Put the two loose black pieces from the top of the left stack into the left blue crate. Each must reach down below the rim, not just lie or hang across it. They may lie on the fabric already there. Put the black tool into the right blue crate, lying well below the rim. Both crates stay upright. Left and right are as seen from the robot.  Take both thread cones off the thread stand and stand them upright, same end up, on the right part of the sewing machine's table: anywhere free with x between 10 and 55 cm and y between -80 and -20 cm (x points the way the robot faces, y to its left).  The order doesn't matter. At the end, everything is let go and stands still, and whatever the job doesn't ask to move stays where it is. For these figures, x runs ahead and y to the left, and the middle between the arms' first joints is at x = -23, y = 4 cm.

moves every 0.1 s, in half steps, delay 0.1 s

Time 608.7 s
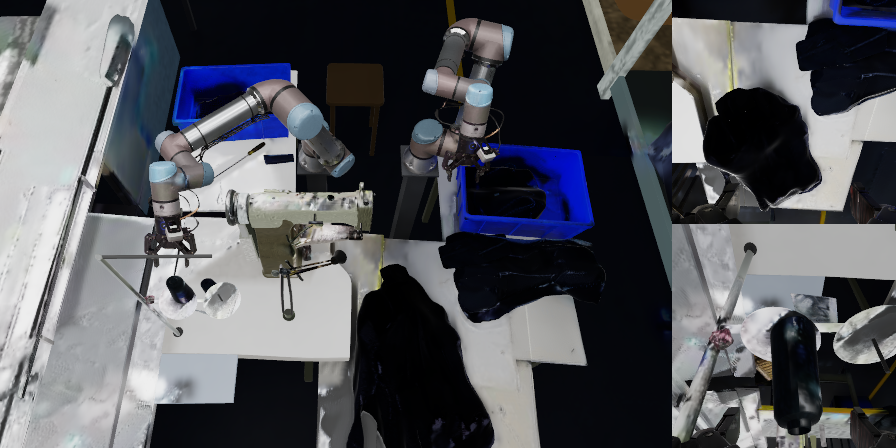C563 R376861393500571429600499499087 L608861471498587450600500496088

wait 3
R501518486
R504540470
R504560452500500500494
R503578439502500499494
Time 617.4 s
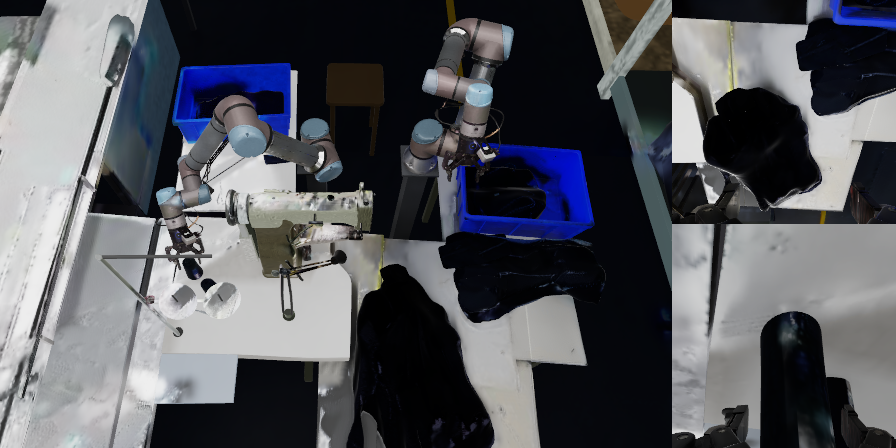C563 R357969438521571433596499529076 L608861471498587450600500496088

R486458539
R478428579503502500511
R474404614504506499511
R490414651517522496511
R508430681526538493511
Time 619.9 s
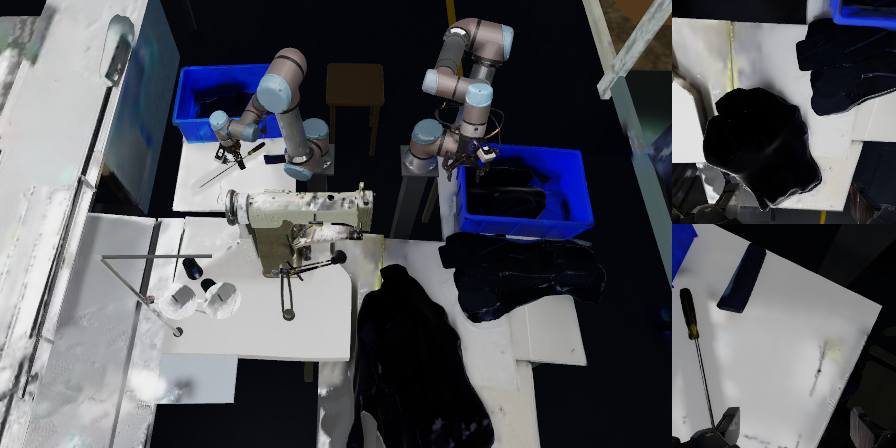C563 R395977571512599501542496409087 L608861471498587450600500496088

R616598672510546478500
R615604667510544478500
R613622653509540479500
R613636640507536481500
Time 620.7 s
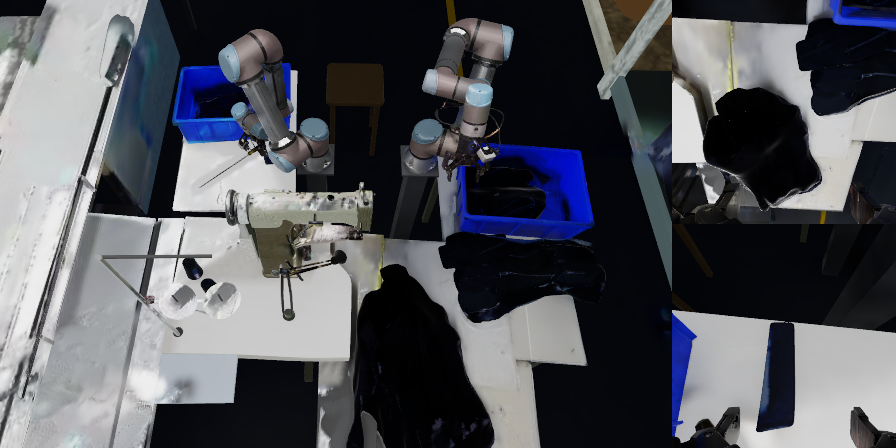C563 R421999607528596502510499400087 L608861471498587450600500496088

R536578517
R521548509
R511526504
R505514503
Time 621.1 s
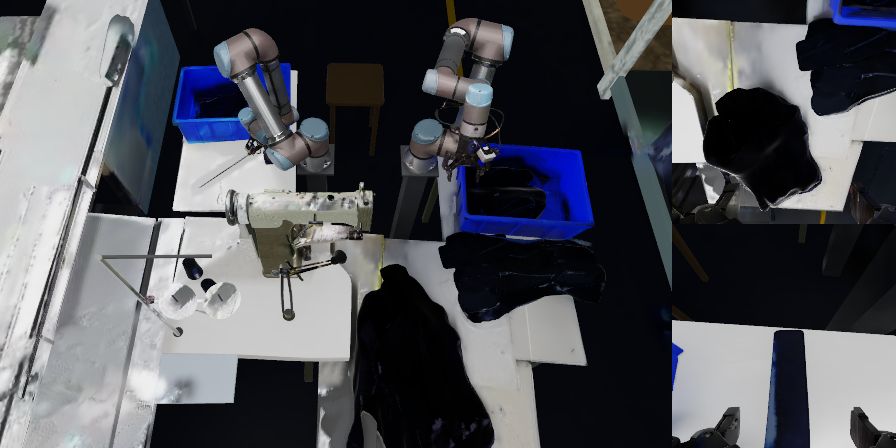C563 R426999610529596502507500400087 L608861471498587450600500496088

R501508502
R501504502
hold
hold
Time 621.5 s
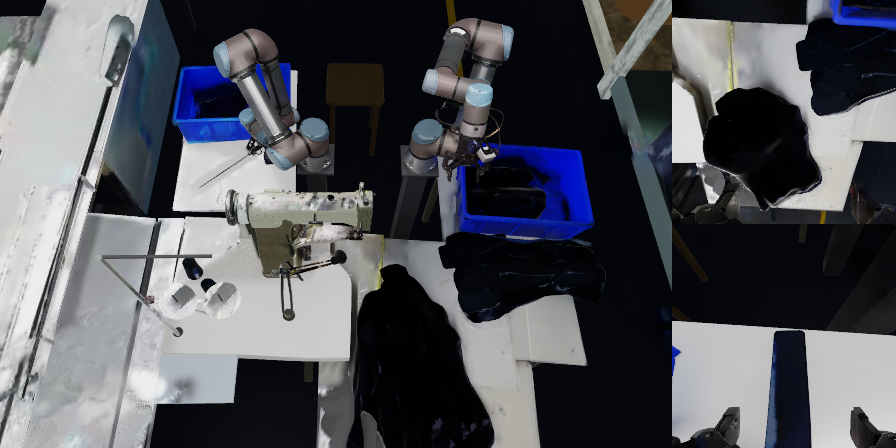C563 R427999610529596502507500400087 L608861471498587450600500496088

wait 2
R504518505500500500493
R508538506500500500493
R512554508500500500488
R517562507500500500488
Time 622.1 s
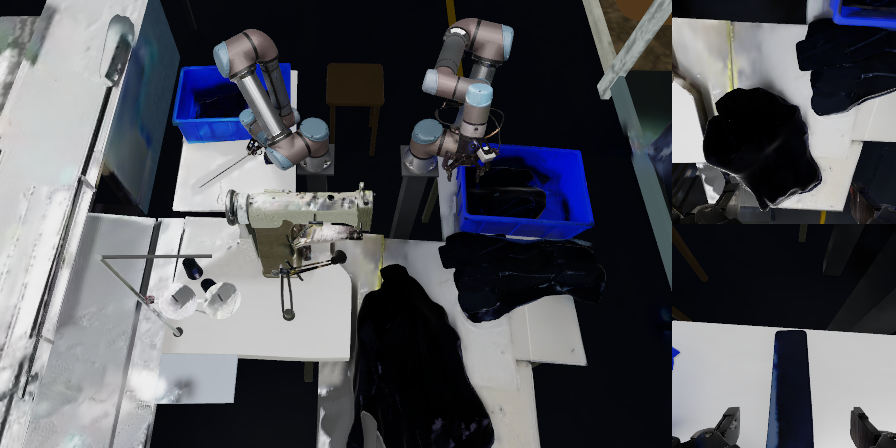C563 R427999611529596502507500400085 L608861471498587450600500496088

R517562504500500500489
R517558504500500500492
R513542502500500500460
R508528501500500500460
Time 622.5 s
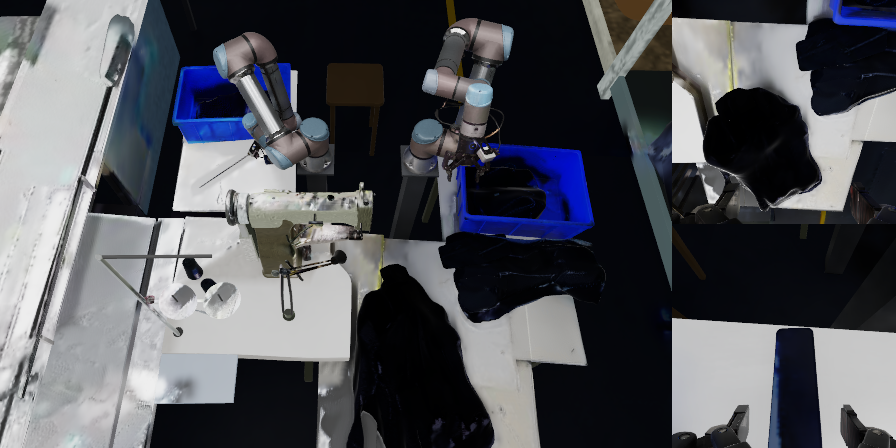C563 R429999611529596502507500400074 L608861471498587450600500496088

R504512499500500500460
R503504500500500500460
R502496499500500500460
R500492500500500500460
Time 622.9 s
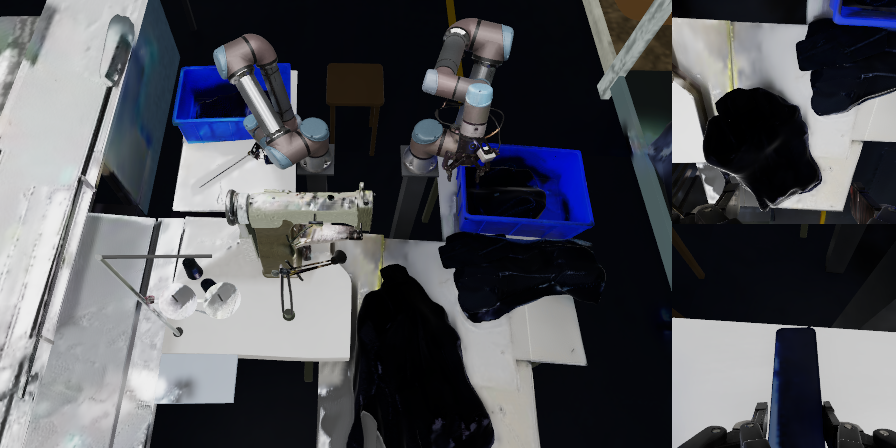C563 R430999611529596502507500400045 L608861471498587450600500496088

R502492499500500500460
R500494500500500500460
R500494500500500500460
hold
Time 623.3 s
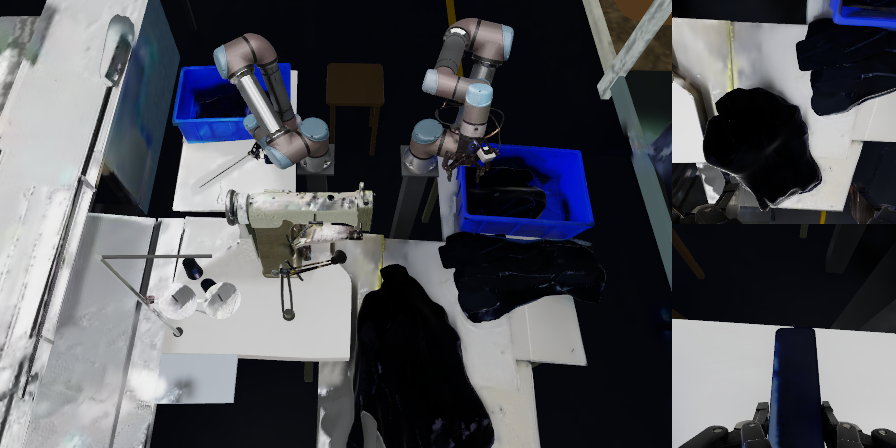C563 R430999611529596502507500400044 L608861471498587450600500496088

R494462500
R487426500
R473382499
R460350500
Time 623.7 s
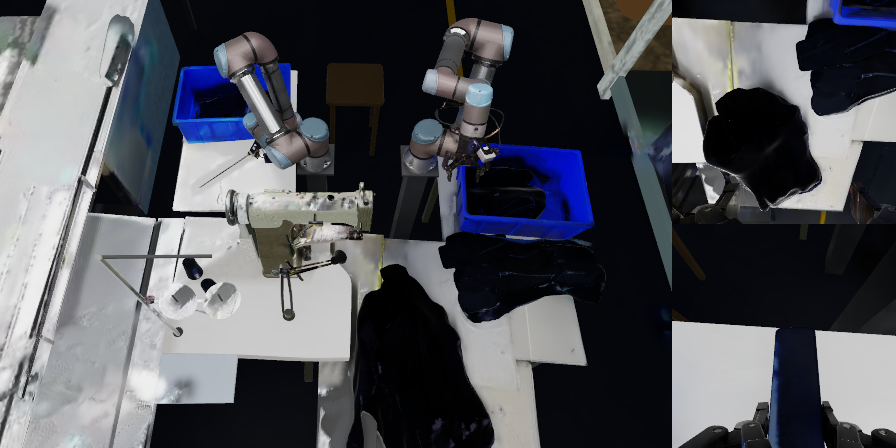C563 R429999612530596502507500400044 L608861471498587450600500496088

R456354498
R456366498
R468406496
R478440495
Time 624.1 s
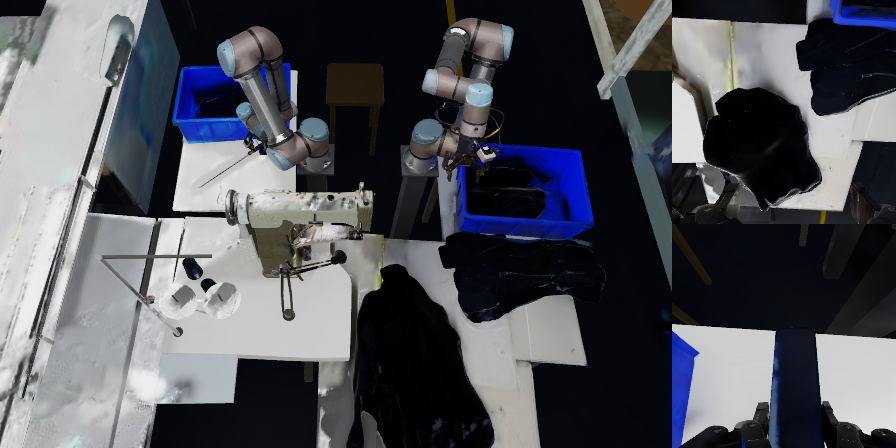C563 R425999612530595502507500400044 L608861471498587450600500496088

R486468499
R492484499
R494492500
R497496500
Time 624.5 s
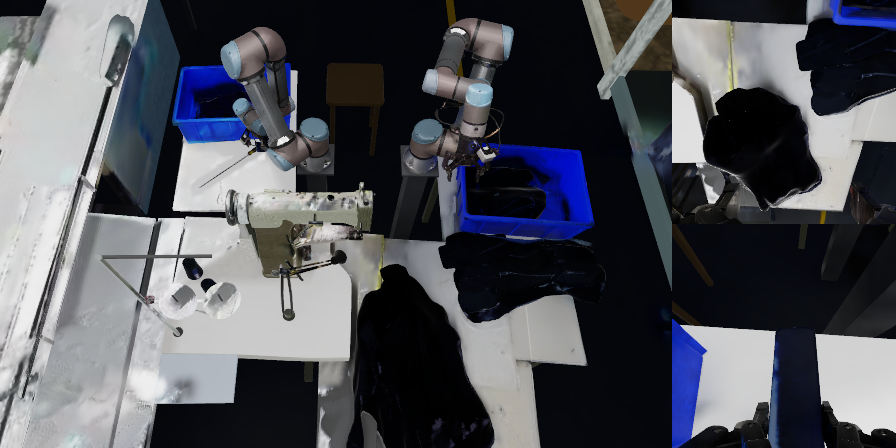C563 R423999611530595502507500400044 L608861471498587450600500496088

hold
hold
hold
hold
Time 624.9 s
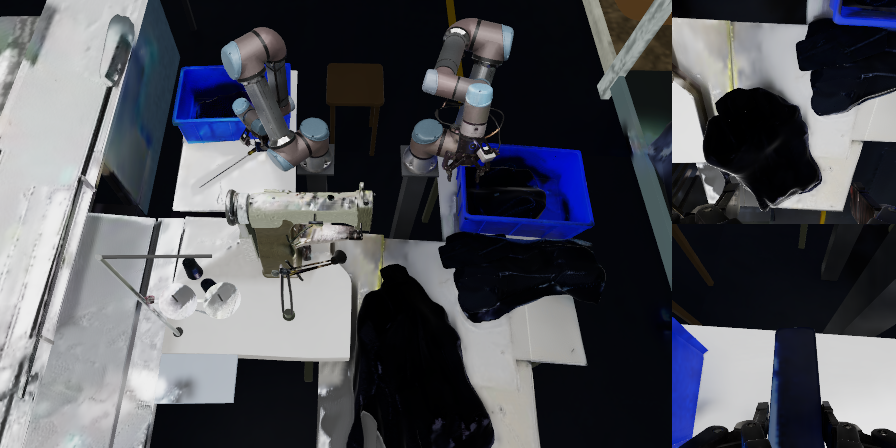C563 R422999611529596502507500400044 L608861471498587450600500496088

R487478503
R473454505
R450410509
R432374513
R412348526
R399332536
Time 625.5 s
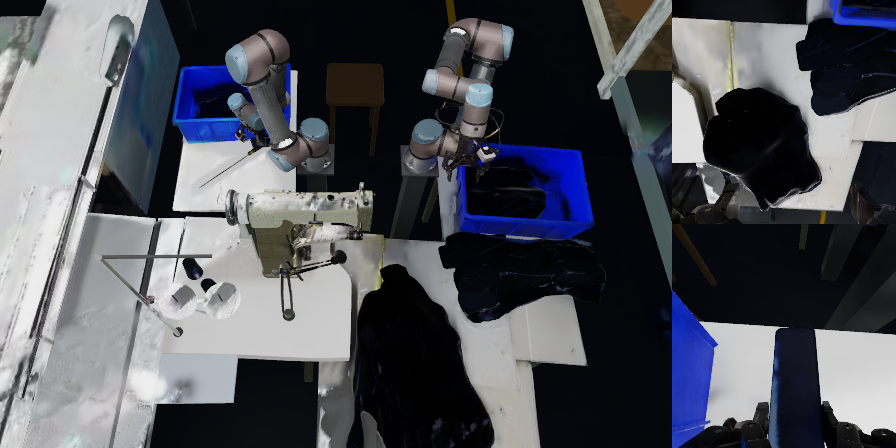C563 R417993613529596502507500400044 L608861471498587450600500496088

R388338563
R382346583
R379374614
R379398638
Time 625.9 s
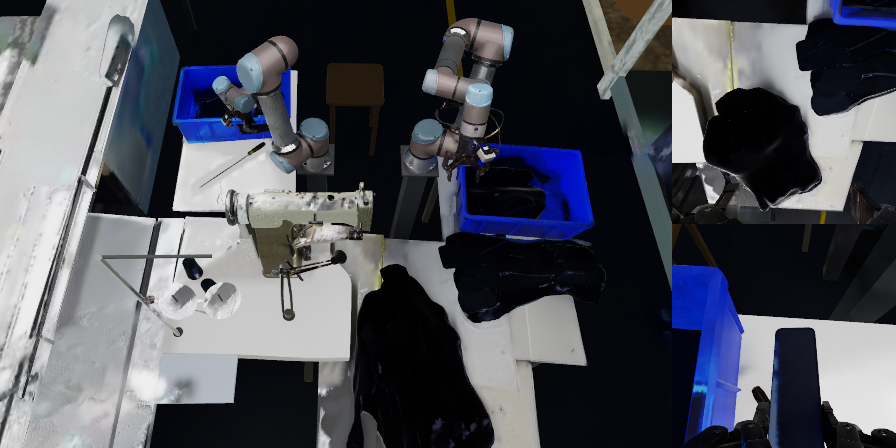C563 R404975620529596502507500400044 L608861471498587450600500496088

R383432661500502500490
R388460676
R392480688
R395494694
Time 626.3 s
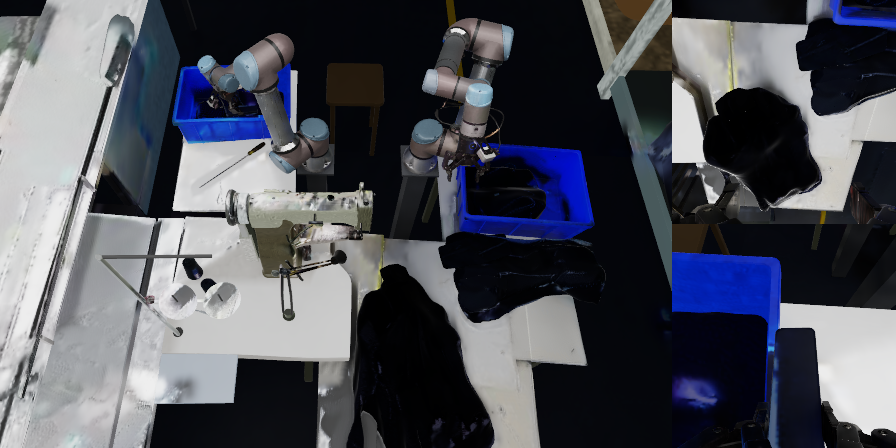C563 R389965638529596502507500400044 L608861471498587450600500496088

R398516694
R402534693
R410572678499502498490
R420604664
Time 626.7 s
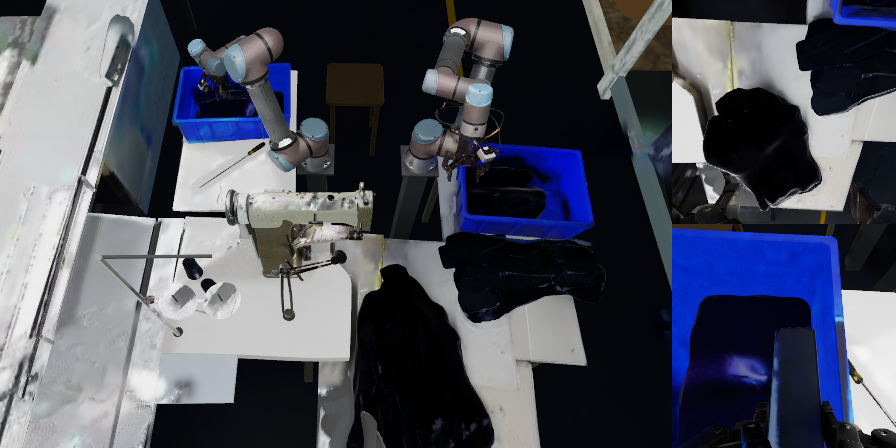C563 R376965661529596502506500400044 L608861471498587450600500496088

R441646627
R457678595
R474696565
R486706541
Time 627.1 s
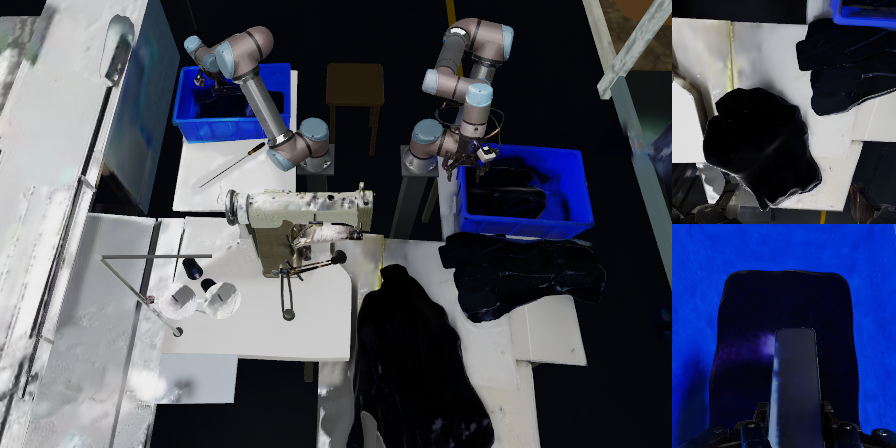C563 R368980678529596501506500400044 L608861471498587450600500496088

R494684526
R499662517
R501624510
R502594506
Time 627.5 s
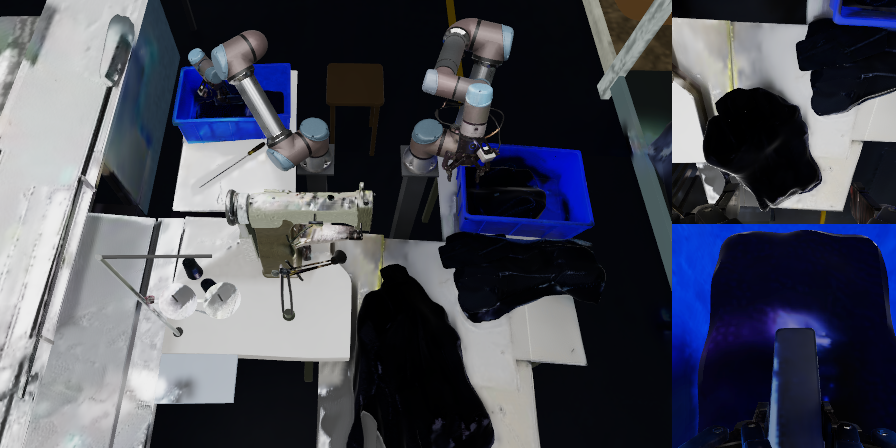C563 R366999682529596501506499400044 L608861471498587450600500496088

R503566503
R503546503
R504530502500500500521
R504520502500500500521
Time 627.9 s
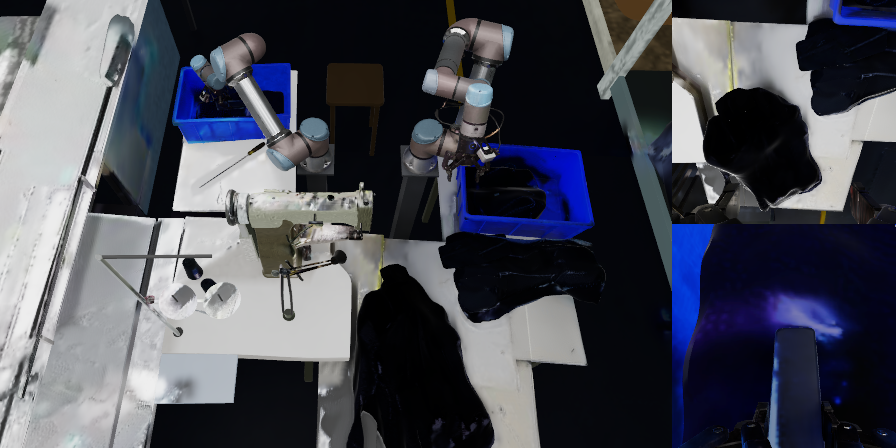C563 R366999682529596501506499400044 L608861471498587450600500496088

R504512502500500500521
R503508500500500500521
R504506499500500500520
R504506499
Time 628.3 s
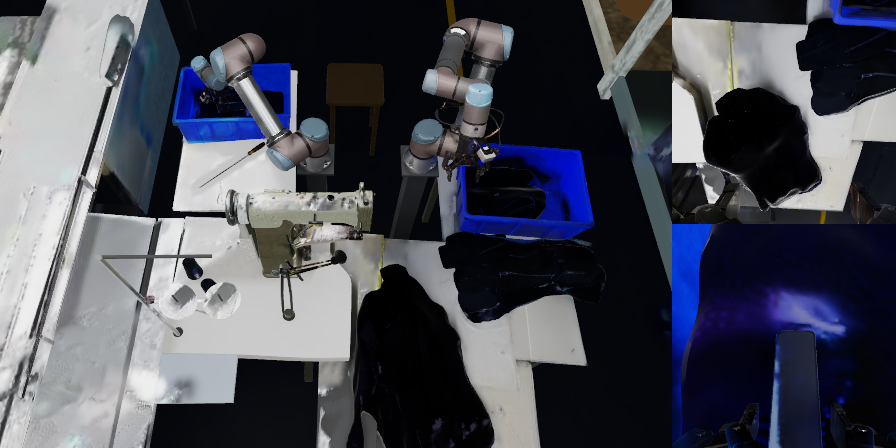C563 R366999682529596502506500400063 L608861471498587450600500496088

R504506499
R504504499
hold
hold
